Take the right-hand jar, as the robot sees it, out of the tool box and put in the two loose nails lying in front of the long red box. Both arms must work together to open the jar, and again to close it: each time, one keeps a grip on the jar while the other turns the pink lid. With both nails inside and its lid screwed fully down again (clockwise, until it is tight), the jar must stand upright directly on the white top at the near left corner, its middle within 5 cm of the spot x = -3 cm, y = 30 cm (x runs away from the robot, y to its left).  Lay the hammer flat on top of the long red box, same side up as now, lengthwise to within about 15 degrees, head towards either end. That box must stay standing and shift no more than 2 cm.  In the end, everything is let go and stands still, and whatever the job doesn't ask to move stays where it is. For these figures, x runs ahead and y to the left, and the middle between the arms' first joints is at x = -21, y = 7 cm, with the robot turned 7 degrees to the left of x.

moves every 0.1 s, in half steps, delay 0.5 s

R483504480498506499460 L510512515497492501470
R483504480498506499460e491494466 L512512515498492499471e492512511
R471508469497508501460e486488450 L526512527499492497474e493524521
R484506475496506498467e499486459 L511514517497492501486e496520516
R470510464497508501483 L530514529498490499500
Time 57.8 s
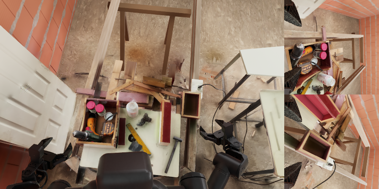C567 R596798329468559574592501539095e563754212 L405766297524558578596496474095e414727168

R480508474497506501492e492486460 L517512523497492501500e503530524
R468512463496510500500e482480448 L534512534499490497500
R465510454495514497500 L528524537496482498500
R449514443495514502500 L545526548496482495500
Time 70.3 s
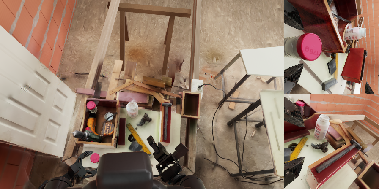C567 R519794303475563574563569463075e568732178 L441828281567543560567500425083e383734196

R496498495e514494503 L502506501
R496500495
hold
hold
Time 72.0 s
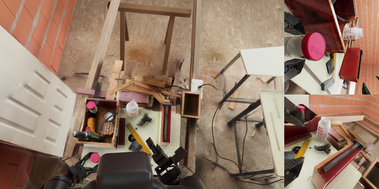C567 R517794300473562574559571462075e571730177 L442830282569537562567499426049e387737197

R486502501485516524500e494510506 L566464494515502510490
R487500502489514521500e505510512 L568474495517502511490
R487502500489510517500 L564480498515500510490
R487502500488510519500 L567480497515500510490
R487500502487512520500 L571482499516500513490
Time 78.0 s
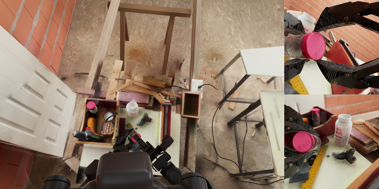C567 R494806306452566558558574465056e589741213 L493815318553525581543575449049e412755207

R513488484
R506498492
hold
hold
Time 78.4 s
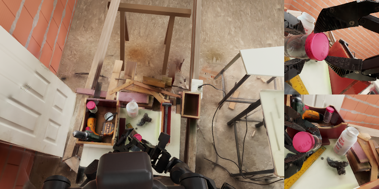C567 R496803303451566558576564491056e595737218 L494815318553525581542575449049e412755207

hold
R516512491492500494490
R529524479487500486490
R538532470481498481490
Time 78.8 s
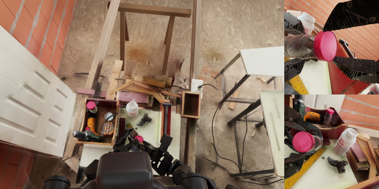C567 R497801301451566558576564491056e598734217 L494815318553525581542575449049e412755207

R542538463476498481490
R531522480487498486490
R530522477485498485490
R538534466478498482490
R531524480485498485490
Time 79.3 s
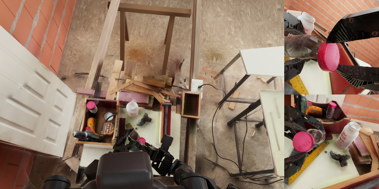C567 R502806296458575550581556485056e599733218 L494815318553525581542575449049e412755207

R533526481485498485490
R541534470478498482490
R532526478485500485490
R531526480485498485490e492510502
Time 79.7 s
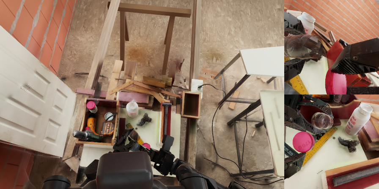C567 R510813290467586538588543479056e601731221 L494815318553525581542575449049e412755207

R539536464478498482490
R528524481485500485490
R528526481485500485490
R535536469478498482490
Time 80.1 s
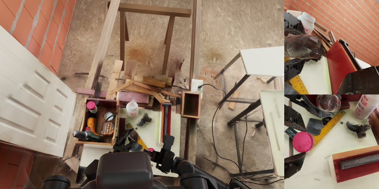C567 R517818285477593527592531475056e601732223 L494815318553525581542575449049e412755207

R524526481486498488490
R511520492492500494490
R516528486489500492490
R511534488490500493490
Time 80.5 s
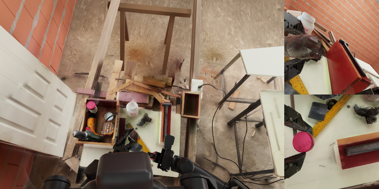C567 R524824279488598514595516472056e600734224 L494815318553525581542575449049e412755207

R505534496494500494490
R499536497496498495490
R499536502496498495490
R496520503498500499516
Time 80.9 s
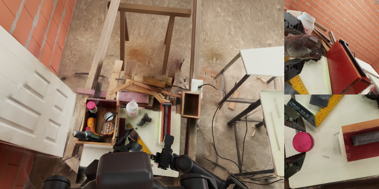C567 R529830274497600504596504472056e597736226 L494815318553525581542575449049e412755207

R496506503499500502516
R496502500499500502513
R497500501500500500506
hold
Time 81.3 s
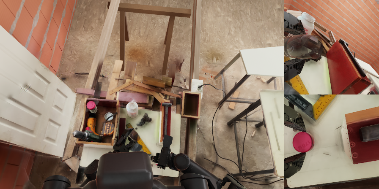C567 R530837273501600500596499472055e595739227 L494815318553525581542575449049e412755207

hold
hold
hold
R502472501
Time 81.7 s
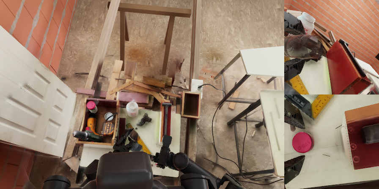C567 R530838274500600500596500472070e594740228 L494815318553525581542575449049e412755207

R504444502503500499500
R521454520518504496460
R535478528530506491460
R542496520531506489460
R538502518528506490478
R525506504514504494490
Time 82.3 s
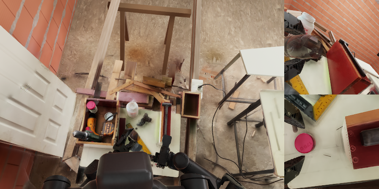C567 R530833274500600501596500472070e595739227 L494815318553525581542575449049e412755207

R515512501511502497500
R518516514514502496500
R518520509509504496500
R509520505
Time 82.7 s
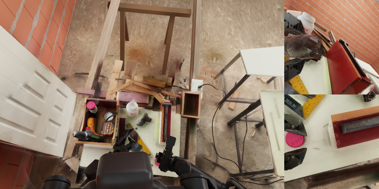C567 R538830282509597524594500467026e598735222 L494815318553525581542575449049e412755207

R504518502
R501516503
R500510504
R500510504
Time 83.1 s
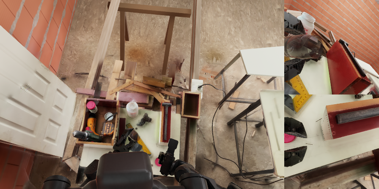C567 R541832285512594532594500466023e598734220 L494815318553525581542575449049e412755207

R500512504
R502514505
R501508503
R500506500
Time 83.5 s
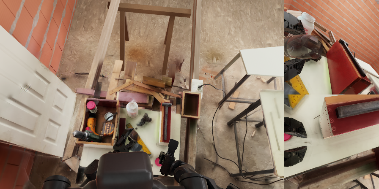C567 R542835285512594531594500465023e597736219 L494815318553525581542575449049e412755207

R501506498
R502506496
R502506496
R502506496
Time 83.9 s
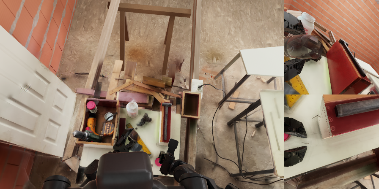C567 R542837286512594532594500465023e596736220 L494815318553525581542575449049e412755207

R502506496
R502506496
R502506496
R502506496
R503506495
R503506495
R502504496
R502504496
R502504496500498500493
R503502495500498500493
R503502495500500500479
R501502494497500501481
R498500495497500501489
hold
R500502496
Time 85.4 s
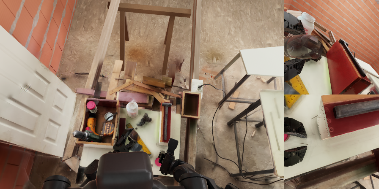C567 R542837287512594533594500465019e596736220 L494815318553525581542575449049e412755207

R500502496
R495476488502496501500
R490450481504492505500
R462434498511482510500
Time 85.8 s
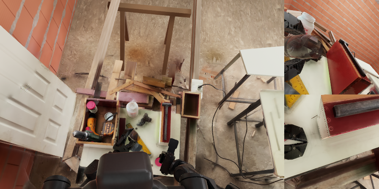C567 R542836286512594532594500465001e597735220 L494815318553525581542575449049e412755207

R441432517516476513500
R426434529517474516500
R421440533517474516500
R420438539518474517500
R421438538517474516500
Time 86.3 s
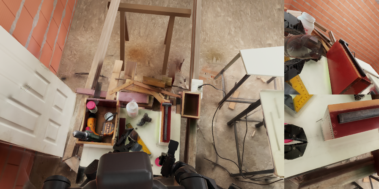C567 R538829284506593535596504471001e600733219 L494815318553525581542575449049e412755207

R423438538518474514500e492512511
R419436541518474517500e489516512
R420438539517476518500
R426440542518476517500
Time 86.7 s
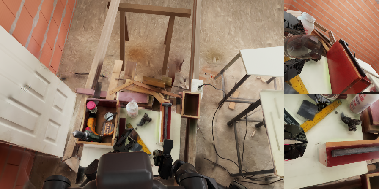C567 R522817289488589545598518491001e601731222 L494815318553525581542575449049e412755207

R454462532515482510500
R479480523510490507500
R489492512506492506500
R493494514507492504500
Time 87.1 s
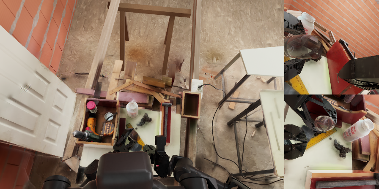C567 R506805295469581550595529512001e600733225 L494815318553525581542575449049e412755207

R495496513505494503500
R501498507
R502498505
R502496505
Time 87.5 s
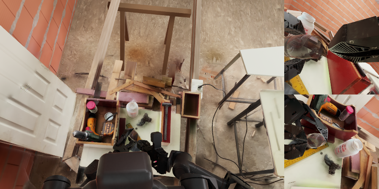C567 R499800299459575552591534523001e600733228 L494815318553525581542575449049e412755207

R500496504
R501498503
hold
hold
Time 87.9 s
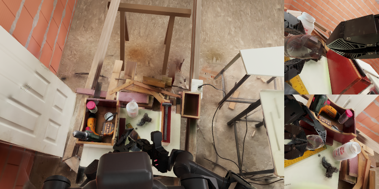C567 R498800301456573552590535527001e601733228 L494815318553525581542575449049e412755207

hold
R493508510
R486516518
R483522520
R480522521
R486512513500500500514
R493502505500500500508
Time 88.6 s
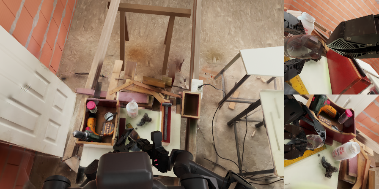C567 R498800302456573552590534527001e600734229 L494815318553525581542575449049e412755207

R498500499500500500505
hold
hold
hold
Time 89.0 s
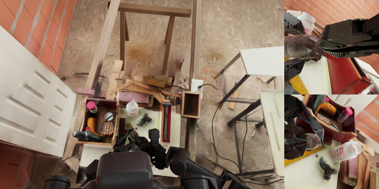C567 R495804305456573552590534527002e597737230 L494815318553525581542575449049e412755207

R514484482
R529468466498502499500
R550496465497506489516
R559530470495510484516
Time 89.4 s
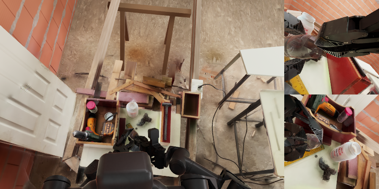C567 R495804305456573552590534527007e597737230 L494815318553525581542575449049e412755207

R552538475494510486512
R552542475492512485500
R557546478491514482500
R555550477491512482500
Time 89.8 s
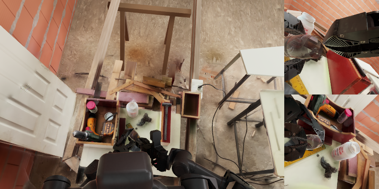C567 R499801302458574553591533526008e600734228 L494815318553525581542575449049e412755207

R535534485495508488500e493504478
R535534485495508488500e492508477
R545538483494512486500
R545540483494512486500
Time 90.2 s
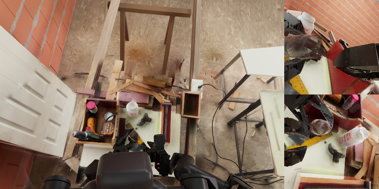C567 R511809297473581552596522516022e601732225 L494815318553525581542575449049e412755207

R534532486497508489500
R521520491497504494500
R514520496497506494500
R512522504497506494500
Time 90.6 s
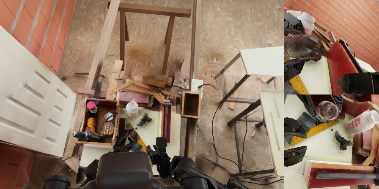C567 R520817293485585550599512508022e600732222 L494815318553525581542575449049e412755207

R506522506498504495500
R506516506498504495500
R505514503
R504512505499502497500
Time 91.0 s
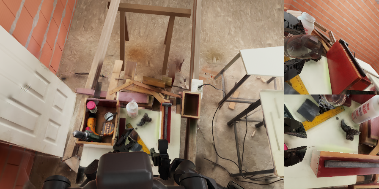C567 R525822292493587549600506503022e599734220 L494815318553525581542575449049e412755207

R506514506498504495500
R504514505498504495500
R503508504
R502504501
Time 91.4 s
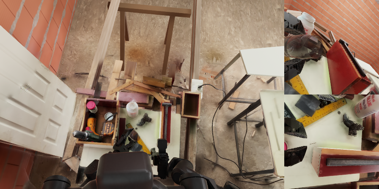C567 R527826292497588548600503501022e596736220 L494815318553525581542575449049e412755207

hold
hold
hold
hold
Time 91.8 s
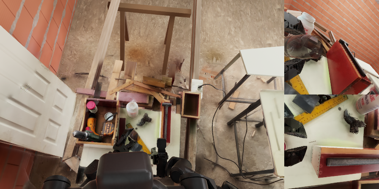C567 R527828293500588547600500498022e594738221 L494815318553525581542575449049e412755207

R502514510498508499500
R501530519497516501500
R498530521497516501500
R497524519498512499500
R498518517
R501518514
R502510508502500501478
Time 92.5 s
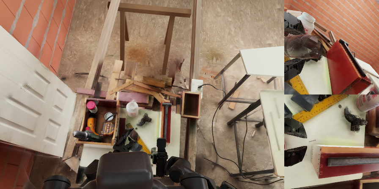C567 R528831294503589546600500493022e592740221 L494815318553525581542575449049e412755207

R501502503502500501478
R498500499499500502486
hold
hold
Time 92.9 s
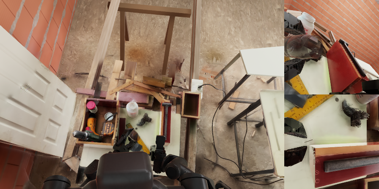C567 R528836297506589545599499488022e588744221 L494815318553525581542575449049e412755207

hold
R498478478501498503500
R493454458503496504500
R469432465500488509500
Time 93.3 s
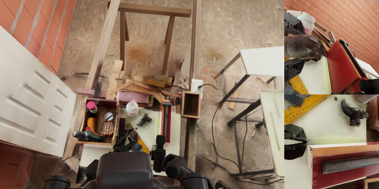C567 R528836298505589545599500488002e588744222 L494815318553525581542575449049e412755207

R444422486497480514500
R435412516499478515500e509496521
R432412530501478516500e500504530
R427412536507480522500
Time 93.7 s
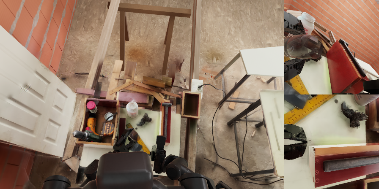C567 R527832294503589546599502490002e590742221 L494815318553525581542575449049e412755207

R427412536510478523500
R446434526517482523500
R463452523526488523500
R481480506517492516500
